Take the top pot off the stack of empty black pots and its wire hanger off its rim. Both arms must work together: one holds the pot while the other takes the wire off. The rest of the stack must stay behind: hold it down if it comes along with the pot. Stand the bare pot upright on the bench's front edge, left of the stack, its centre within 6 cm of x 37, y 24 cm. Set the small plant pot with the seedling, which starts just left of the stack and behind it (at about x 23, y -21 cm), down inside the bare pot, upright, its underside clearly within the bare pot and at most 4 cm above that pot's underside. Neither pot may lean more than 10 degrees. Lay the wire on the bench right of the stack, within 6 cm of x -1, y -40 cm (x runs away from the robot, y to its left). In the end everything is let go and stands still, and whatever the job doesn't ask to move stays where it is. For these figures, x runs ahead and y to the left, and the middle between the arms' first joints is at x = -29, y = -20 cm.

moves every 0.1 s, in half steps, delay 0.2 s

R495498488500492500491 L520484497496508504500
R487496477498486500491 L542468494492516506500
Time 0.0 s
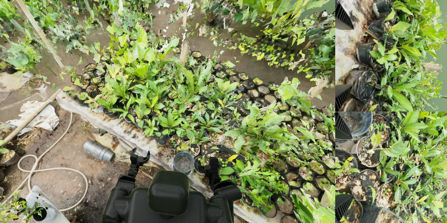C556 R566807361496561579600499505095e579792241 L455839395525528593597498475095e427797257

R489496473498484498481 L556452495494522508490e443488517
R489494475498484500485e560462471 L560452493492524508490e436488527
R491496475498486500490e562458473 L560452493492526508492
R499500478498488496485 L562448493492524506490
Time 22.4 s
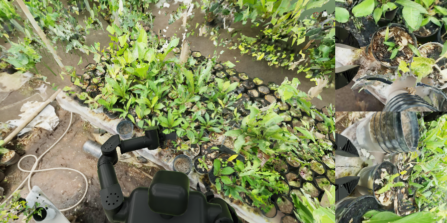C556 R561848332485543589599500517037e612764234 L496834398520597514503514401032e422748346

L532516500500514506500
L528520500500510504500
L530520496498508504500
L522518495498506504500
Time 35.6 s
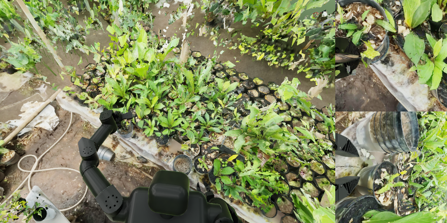C556 R561848332485543589599500517037e612764234 L414822430510598517523515404006e399738337

L496504498
L496504498
L496504496
L498504496
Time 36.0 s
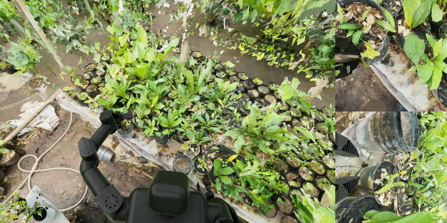C556 R561848332485543589599500517037e612764234 L414822430510598517523515404006e399738337

L496504496
L494504498
L494504498
L496504498
L496504496
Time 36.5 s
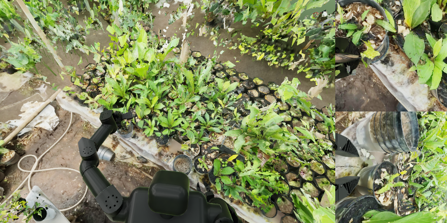C556 R561848332485543589599500517037e612764234 L414822430510598517523515404006e399738337

L496504496
L502508500500490500495
L504510504500480500495
L512514505500478500495
L516518507500476500495
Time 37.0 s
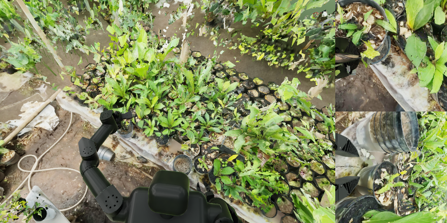C556 R561848332485543589599500517037e612764234 L414823430509598518528515405006e399739337

L510536503500486500495
L504552500
L496560494
L496560494
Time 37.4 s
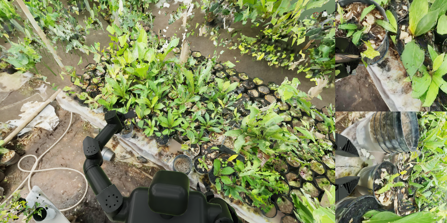C556 R561848332485543589599500517037e612764234 L416829432507598520539516409006e404742339

L498558496
L496558496
L496546496
L496536494
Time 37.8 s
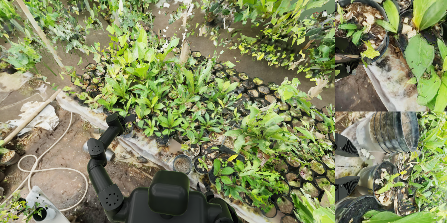C556 R561848332485543589599500517037e612764234 L416840432507598520539516409006e408747340

L496528498
L496526496
L496526496
L496526496
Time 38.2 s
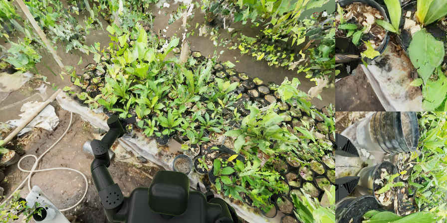C556 R561848332485543589599500517037e612764234 L416845431507598520539516409006e411750341

L498518496498500500519
L498508498498500500519
L498504496498500500515
L496504494500498502506
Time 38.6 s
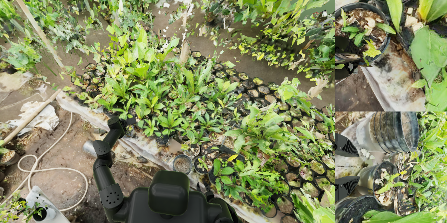C556 R561848332485543589599500517037e612764234 L416848432507598520539516409013e413752341

L496506494
L496506494
L496506494
L496506494
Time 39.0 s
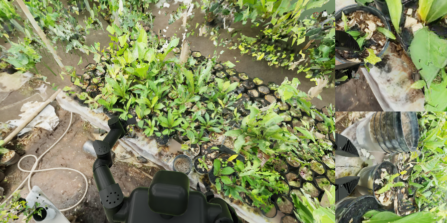C556 R561848332485543589599500517037e612764234 L416848432506598521540517410023e413751341

L496484494
L496462494
L503432486
L509418474
L518418457
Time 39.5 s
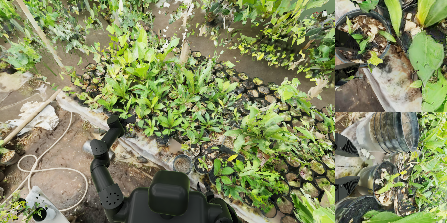C556 R561848332485543589599500517037e612764234 L416842431506598521540517410023e409748340

L525430441e436474460
L523450449e456486468
L522468461
L509488476
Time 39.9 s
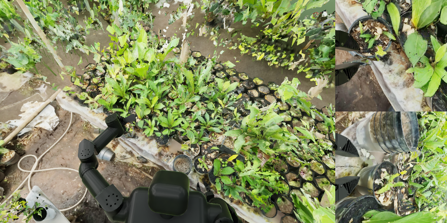C556 R561848332485543589599500517037e612764234 L420824423506598521540517410023e396741334

L503500490
L496506492
L496508492
L496508492
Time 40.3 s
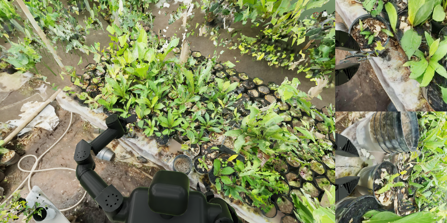C556 R561848332485543589599500517037e612764234 L421821421506598521539517410023e394740332

L498508494
L498508494
L496508492
L498508492
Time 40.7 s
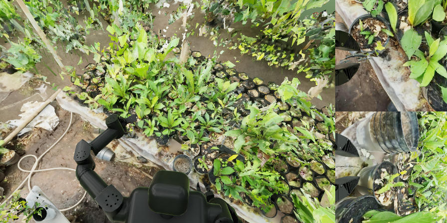C556 R561848332485543589599500517037e612764234 L421821421506598521540517410023e393740332

L498508492
L496508494
L498508494
L498508492
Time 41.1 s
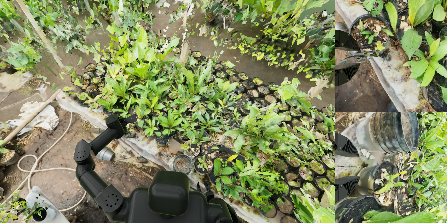C556 R561848332485543589599500517037e612764234 L421821421506598521540517410023e393740332

L498508492
L498508494
L498508494
L498508494
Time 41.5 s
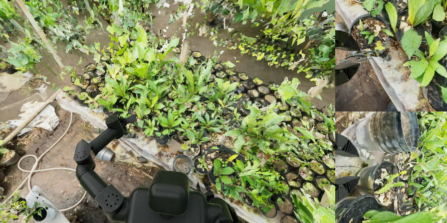C556 R561848332485543589599500517037e612764234 L421821421506598521540517410023e393740332

L498508492
L498508492
L498508492
L498508494
L498508494
L496506494
L498506494
L498506494
L498508494
L498508494
L498506494
L498506494
done
